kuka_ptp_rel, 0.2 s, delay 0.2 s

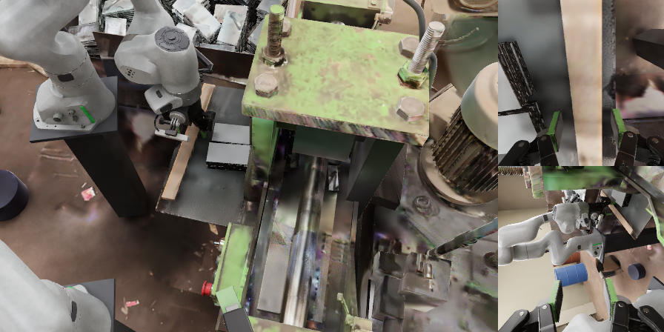R joints 42 -18 -80 -121 33 68 -39, 339 -384 410, -16 93 -34, 5 -34 -94, 53. L joints -42 5 14 -170 -4 174 89, 283 171 17, 0 0 -100, -93 36 0, 63. Camera 347 -490 974, 7 48 -87, 99 -14 0

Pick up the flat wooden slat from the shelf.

R: GRIP(52.1)
L: PTP_REL {A1 0.00, A2 -0.02, A3 0.06, A4 0.00, A5 0.00, A6 -0.05, A7 0.00}
L: GRIP(21.3)
